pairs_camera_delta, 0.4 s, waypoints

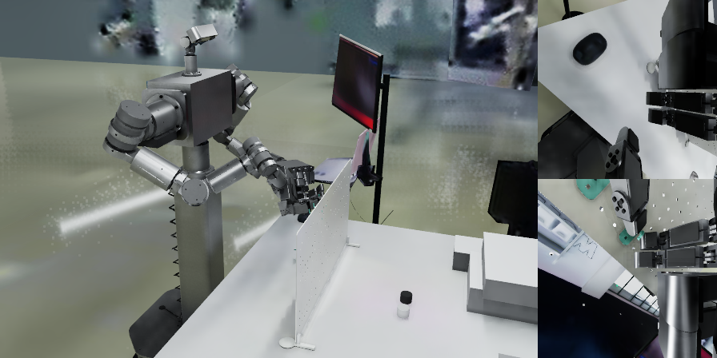R 191 63 1839, 98 -8 -18, -13 43 -89, 11, tips -110 -57 137, -102 -71 133, -76 -84 132, -51 -80 43, -35 -101 42. L 78 74 2256, -8 99 15, 93 13 -33, 42, tips -108 56 142, -117 98 141, -94 115 142, -46 83 42, -29 104 40. Camera 1015, 0 -94 -34

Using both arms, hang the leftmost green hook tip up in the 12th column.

R: position x=+2 y=+0 z=-1 rotation rx=+0.4 ry=+0.2 rz=+0.0 grip=-2 thumb thumb_x=-1 thumb_y=+0 thumb_z=+0 index index_x=+0 index_y=+0 index_z=+1 ring ring_x=+0 ring_y=+0 ring_z=-1 little little_x=+0 little_y=+0 little_z=-1 | L: grip=-2 middle middle_x=+0 middle_y=+0 middle_z=+0 ring ring_x=+0 ring_y=+0 ring_z=-1 little little_x=+0 little_y=+0 little_z=+0
